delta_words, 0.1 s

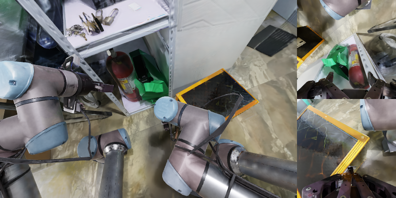R 119 650 177, 38 91 13, -38 29 -88, 0. L -254 443 281, 15 87 47, -96 1 29, 88. Camera 1048, -12 90 42, 99 14 0

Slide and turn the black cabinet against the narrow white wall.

R right 8 down 1 away 1 tipaway 0
